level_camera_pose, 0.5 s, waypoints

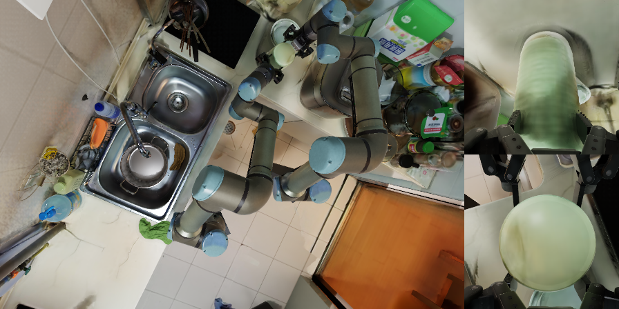R 486 1183 380, -13 99 -11, -69 0 73, 69. L 424 1189 321, 56 64 52, -69 0 73, 68. Camera 1555, 19 98 -7, 98 -19 0
R622796345487599489431500573069 L606797330556564552431500573068

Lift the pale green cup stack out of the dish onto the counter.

R621796344488598487431501572088 L606797330555565552431500572088
